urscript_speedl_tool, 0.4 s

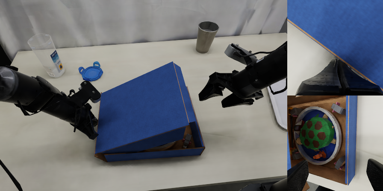R 185 383 295, -49 86 14, 87 49 6, 77. L -165 496 292, 29 93 23, 62 0 -79, 0. Camera 548, -1 78 63, 100 2 0

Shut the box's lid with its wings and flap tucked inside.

speedl(in_tool([0.000, 0.000, 0.000, 0.00, 0.00, 0.00]), a=5) # right
rq_move(56) # right
speedl(in_tool([0.001, -0.001, 0.000, 0.00, 0.00, 0.00]), a=5) # left
rq_move(255) # left
